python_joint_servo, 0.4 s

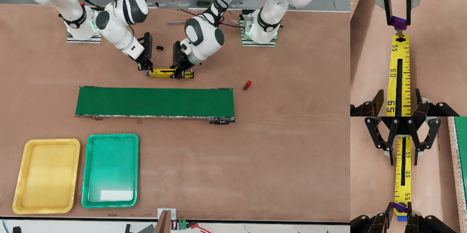R joints 67 6 -8 -147 66 166 -95, 276 -106 91, 0 43 -90, 100 1 0, 26. L joints -58 25 -4 -127 -108 166 132, 276 8 32, 0 -57 -82, -100 -1 0, 54. Camera 865 19 1036, -32 1 -95, -1 100 1
right.servo_j([1.165, 0.112, -0.147, -2.561, 1.152, 2.905, -1.662])
right.gripper.move(0.026)
left.servo_j([-1.019, 0.438, -0.075, -2.219, -1.877, 2.903, 2.298])
left.gripper.move(0.054)

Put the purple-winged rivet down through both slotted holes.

right.gripper.move(0.000)
left.servo_j([-1.020, 0.424, -0.075, -2.231, -1.877, 2.901, 2.297])
